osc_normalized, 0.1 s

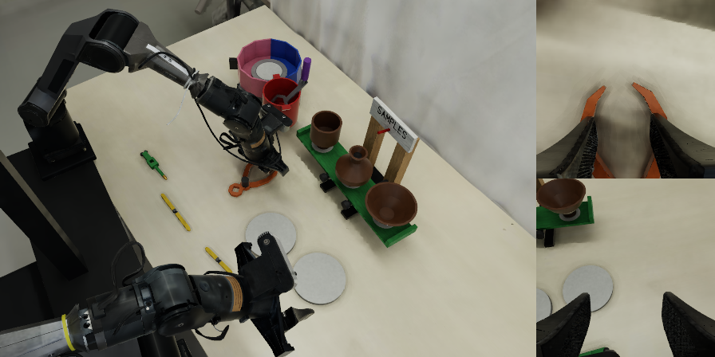R 212 -335 216, 73 -13 -67, -18 -98 0, 56. L 372 22 20, 22 7 -97, 26 -96 -1, 42. Camera 48 -518 870, 30 48 -82, 85 -52 1

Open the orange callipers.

[0.000, 0.000, 0.000, 0.000, 0.000, 0.000, -0.13, -0.025, -0.028, 0.014, -0.005, 0.004, -0.048, 0.13]
